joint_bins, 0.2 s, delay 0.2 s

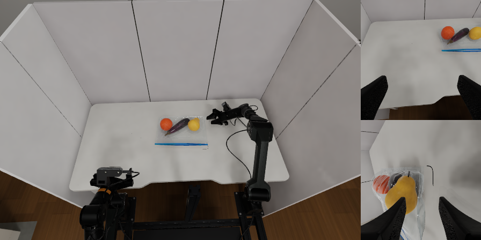R joints -7 138 -97 60 63 -30, 489 -189 57, 17 77 -62, -11 -61 -79, 47. L joints -1 -1 -30 -4 67 4, 101 288 265, 84 -7 -54, -8 -100 2, 100. Camera -197 43 1056, 57 -3 -82, -5 -100 1

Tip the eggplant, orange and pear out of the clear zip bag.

130 132 123 128 127 130 73 128 128 128 128 128 128 255
